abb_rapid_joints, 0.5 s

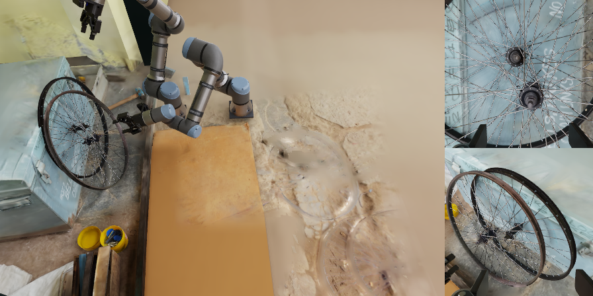R joints -122 -60 -68 -105 80 12, 133 -520 713, 42 -46 -78, -73 -68 1, 88. L joints -124 -118 -103 17 40 109, 394 -440 331, 7 -96 -27, -2 27 -96, 84. Camera 1477 205 1517, -61 -6 -79, 0 100 -7
T_ROB_R: MoveAbsJ [-122.2,-59.9,-68.2,-104.7,80.1,11.6], vmax, fine, tool0;
T_ROB_R: g_MoveTo 87.5;
T_ROB_L: MoveAbsJ [-123.6,-118.3,-103.1,16.7,40.4,108.8], vmax, fine, tool0;
T_ROB_L: g_MoveTo 84.1;

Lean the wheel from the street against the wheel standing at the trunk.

T_ROB_R: g_MoveTo 87.6;
T_ROB_L: MoveAbsJ [-121.8,-115.5,-105.6,15.5,38.8,110.0], vmax, fine, tool0;
T_ROB_L: g_MoveTo 87.6;
